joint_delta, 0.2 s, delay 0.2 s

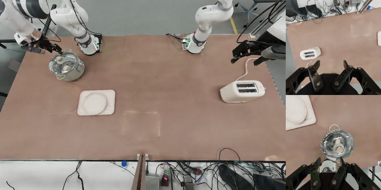R joints 3 -47 -16 -157 -15 103 8, 258 -618 280, -16 -5 -99, -16 -98 8, 70. L joints 5 -3 -15 -86 1 86 -1, 533 448 515, 3 1 -100, -13 -99 -1, 84. Camera 827 29 935, -34 -2 -94, 0 100 -2

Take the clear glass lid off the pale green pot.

R435419409428441583416501 L500500500500500500500501
